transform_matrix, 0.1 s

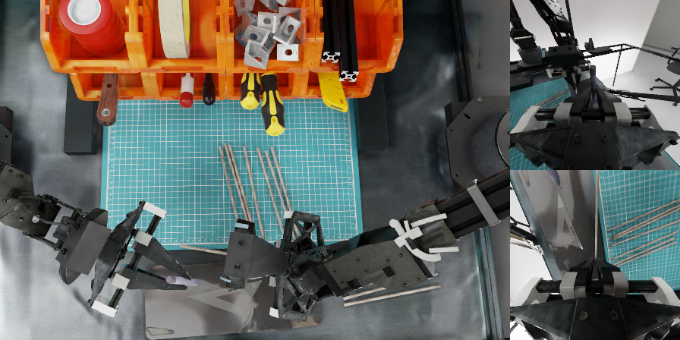R -176 -65 44, 4 25 -97, 98 -18 0, 3. L -195 78 140, -44 -88 -18, -89 45 -1, 7. Camera -167 8 791, 19 -5 -98, -3 -100 5
right matrix: 0.180 0.983 0.044 -0.176 0.950 -0.185 0.252 -0.065 0.255 -0.004 -0.967 0.044; gripper: 0.003
left matrix: -0.088 -0.894 -0.439 -0.195 -0.161 0.448 -0.879 0.078 0.983 -0.006 -0.183 0.140; gripper: 0.007

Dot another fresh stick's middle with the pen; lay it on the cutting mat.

right matrix: 0.348 0.932 0.099 -0.169 0.899 -0.361 0.246 -0.075 0.265 0.003 -0.964 0.049; gripper: 0.000
left matrix: -0.080 -0.896 -0.437 -0.196 -0.156 0.445 -0.882 0.074 0.985 -0.002 -0.175 0.142; gripper: 0.000
